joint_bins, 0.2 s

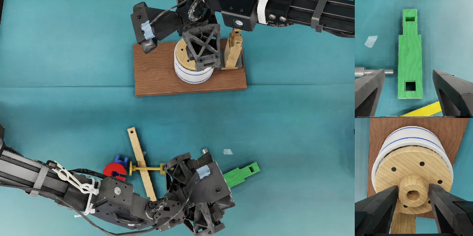R joints -25 28 -10 1 72 -40, 199 -35 102, 0 1 -100, 97 25 1, 28. L joints -19 30 9 64 32 -95, -75 -74 55, 30 -64 -71, -91 -42 0, 49. Camera -157 4 837, 27 0 -96, 0 -100 0

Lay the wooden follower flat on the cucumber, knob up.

128 128 129 128 127 128 0 128 128 128 128 128 128 194
